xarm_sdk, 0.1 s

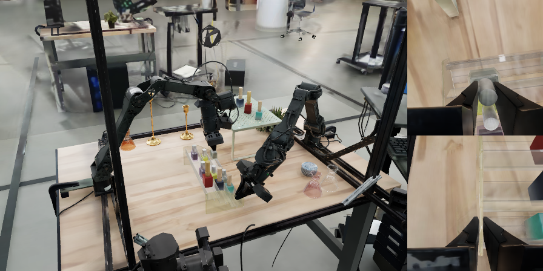R -250 38 54, 6 70 -71, 100 -9 0, 4. L 6 23 100, -4 -13 -99, -98 21 1, 15. Camera -1062 483 789, 82 -32 -48, -37 -93 0
right.set_servo_cartesian([-250.3, 38.2, 54.0, -179.7, -44.8, 84.9])
right.set_gripper_position(40)
left.set_servo_cartesian([6.4, 22.7, 100.3, 179.5, -8.0, -102.1])
left.set_gripper_position(157)

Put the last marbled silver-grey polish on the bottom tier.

right.set_servo_cartesian([-250.3, 38.4, 54.1, -179.5, -44.9, 84.7])
right.set_gripper_position(0)
left.set_servo_cartesian([6.4, 22.5, 77.1, 179.7, -8.0, -102.0])
left.set_gripper_position(0)
